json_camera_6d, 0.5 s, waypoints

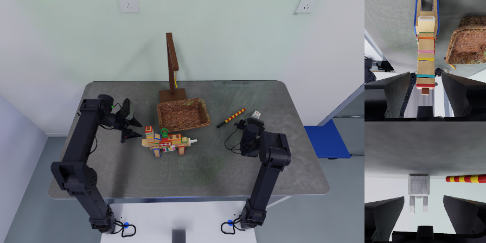R 401 1 1098, 41 -56 72, -91 -35 24, 61. L -187 41 842, 72 34 60, -10 -82 57, 45. Camera 955, 1 -56 -83
{"right": {"position": [0.401, 0.001, 1.098], "rotation": [-0.116, 0.751, 0.650, -0.906, -0.349, 0.241], "gripper": 0.061}, "left": {"position": [-0.187, 0.041, 0.842], "rotation": [-0.685, 0.470, 0.557, -0.096, -0.816, 0.570], "gripper": 0.045}}

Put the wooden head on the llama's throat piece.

{"right": {"position": [0.418, -0.006, 1.111], "rotation": [-0.134, 0.730, 0.670, -0.891, -0.385, 0.242], "gripper": 0.059}, "left": {"position": [-0.187, 0.041, 0.842], "rotation": [-0.683, 0.471, 0.558, -0.096, -0.816, 0.570], "gripper": 0.046}}
